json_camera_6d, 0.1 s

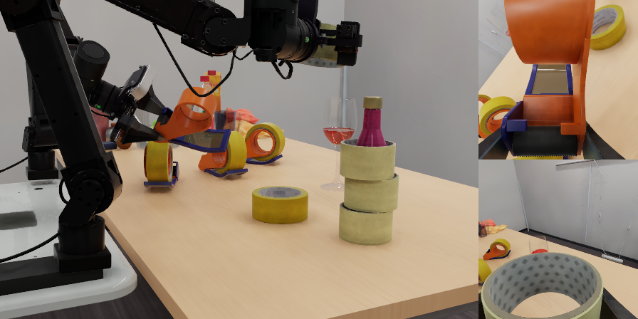R 127 -179 855, 48 -12 87, 87 15 -46, 85. L -153 -69 1095, 88 42 20, -19 73 -66, 60. Camera 288, 0 -98 -18
{"right": {"position": [0.127, -0.179, 0.855], "rotation": [0.074, -0.981, -0.178, 0.874, 0.150, -0.461], "gripper": 0.085}, "left": {"position": [-0.153, -0.069, 1.095], "rotation": [0.426, -0.543, -0.724, -0.194, 0.727, -0.659], "gripper": 0.060}}

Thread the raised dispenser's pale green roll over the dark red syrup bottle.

{"right": {"position": [0.148, -0.176, 0.831], "rotation": [-0.006, -0.970, -0.243, 0.824, 0.132, -0.551], "gripper": 0.043}, "left": {"position": [-0.153, -0.068, 1.095], "rotation": [0.428, -0.542, -0.723, -0.194, 0.727, -0.659], "gripper": 0.019}}
